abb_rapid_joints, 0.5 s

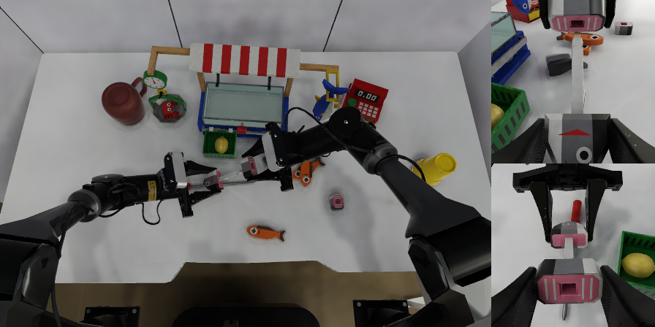R joints 18 112 -79 60 65 -112, 329 -14 115, -14 80 -58, 98 19 3, 46. L joints -8 108 -44 85 -58 -30, 314 72 57, 19 -89 -41, -98 -19 -4, 46. Camera 127 2 757, 31 -1 -95, -2 -100 0
T_ROB_R: MoveAbsJ [18.1,112.4,-78.8,59.8,65.3,-112.2], vmax, fine, tool0;
T_ROB_R: g_MoveTo 46.0;
T_ROB_L: MoveAbsJ [-8.4,107.6,-44.4,85.0,-57.7,-29.8], vmax, fine, tool0;
T_ROB_L: g_MoveTo 45.9;

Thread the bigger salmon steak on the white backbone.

T_ROB_R: MoveAbsJ [18.4,112.7,-78.7,60.0,65.0,-112.8], vmax, fine, tool0;
T_ROB_R: g_MoveTo 39.9;
T_ROB_L: g_MoveTo 35.3;
